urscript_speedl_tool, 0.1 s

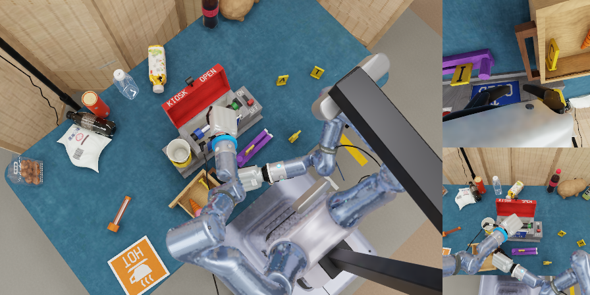R 39 1182 166, -38 81 44, -83 -8 -56, 20, tips -2 80 129, 0 123 135, -11 89 83, -29 88 80, -49 93 78. L 12 1081 299, 0 100 1, 7 -1 100, 34, tips 8 67 134, 10 123 141, 16 85 84, 33 86 78, 51 92 73. Camera 1292, 1 98 22, 100 -1 0

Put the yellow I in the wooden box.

speedl(in_tool([0.013, -0.109, -0.034, 0.01, 0.41, 0.56]), a=5) # right
rq_move(189) # right
set_thumb([0.000, 0.000, 0.000]) # right
set_index([0.000, 0.000, 0.000]) # right
set_middle([0.000, 0.000, 0.000]) # right
set_ring([0.000, 0.000, 0.000]) # right
set_little([0.000, 0.000, 0.000]) # right
speedl(in_tool([0.000, 0.000, 0.000, 0.00, 0.00, 0.00]), a=5) # left
rq_move(156) # left
set_thumb([0.000, 0.000, 0.000]) # left
set_index([0.000, 0.000, 0.000]) # left
set_middle([0.000, 0.000, 0.000]) # left
set_ring([0.000, 0.000, 0.000]) # left
set_little([0.000, 0.000, 0.000]) # left
